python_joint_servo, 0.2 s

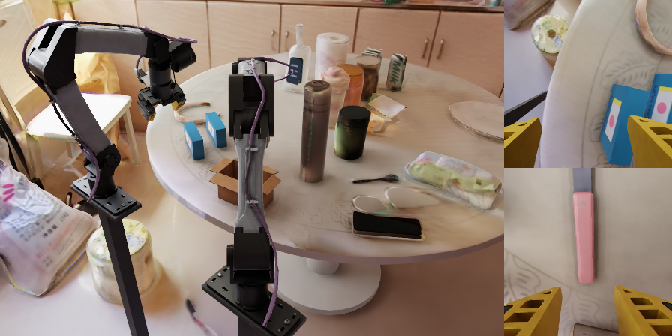R joints 41 139 128 -74 1 15, 371 64 65, 8 4 -100, 44 -90 0, 39. L joints -4 75 59 -63 -21 -81, 249 301 140, 19 34 -92, 97 -22 12, 66. Camera -427 -637 730, 61 54 -57, 66 -75 0
right.servo_j([0.720, 2.432, 2.232, -1.284, 0.018, 0.264])
right.gripper.move(0.039)
left.servo_j([-0.074, 1.316, 1.031, -1.107, -0.367, -1.409])
left.gripper.move(0.066)

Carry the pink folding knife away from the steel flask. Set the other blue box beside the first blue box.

right.servo_j([0.727, 2.190, 2.076, -1.302, 0.019, 0.271])
left.gripper.move(0.067)
